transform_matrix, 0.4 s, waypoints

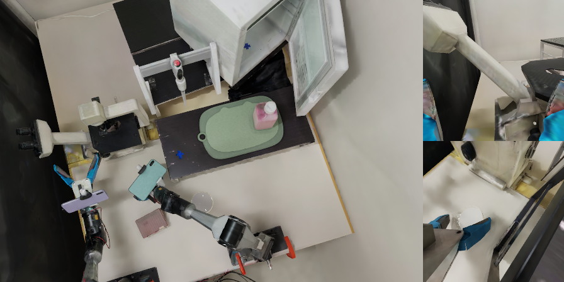R 376 93 13, 45 32 -83, 58 -81 0, 120. L 522 294 218, 100 2 1, 2 -99 -12, 142. Camera 172 -140 1534, 20 -6 -98, -30 -96 0
right matrix: 0.677 0.580 0.454 0.376 0.481 -0.815 0.323 0.093 0.557 0.000 -0.830 0.013; gripper: 0.120
left matrix: -0.007 0.020 1.000 0.522 -0.117 -0.993 0.019 0.294 0.993 -0.116 0.009 0.218; gripper: 0.142

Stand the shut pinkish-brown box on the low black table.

right matrix: 0.655 0.617 0.437 0.368 0.514 -0.787 0.340 0.092 0.554 0.002 -0.833 0.053; gripper: 0.121
left matrix: -0.007 0.020 1.000 0.522 -0.116 -0.993 0.019 0.294 0.993 -0.116 0.009 0.218
